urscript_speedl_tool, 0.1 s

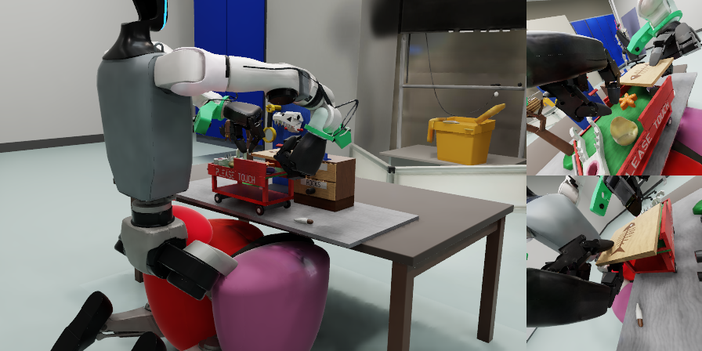R 40 195 1146, -81 8 59, 7 100 -4, 6, tips 6 81 128, 4 96 122, -42 41 60. L -37 197 1263, 22 97 13, -80 10 60, 10, tips 6 -78 126, 3 -95 122, -42 -40 59. Camera 352, 0 20 98, 100 0 0

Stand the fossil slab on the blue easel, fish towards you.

speedl(in_tool([0.029, -0.036, -0.040, -0.42, -0.34, -0.25]), a=5) # right
rq_move(255) # right
set_thumb([0.000, 0.000, 0.000]) # right
set_index([0.000, 0.000, 0.000]) # right
set_middle([0.000, 0.000, 0.000]) # right
speedl(in_tool([-0.013, 0.112, -0.012, -0.20, -0.12, 0.62]), a=5) # left
rq_move(133) # left
set_thumb([-0.008, 0.036, 0.012]) # left
set_index([-0.008, -0.029, 0.011]) # left
set_middle([0.000, 0.000, 0.000]) # left
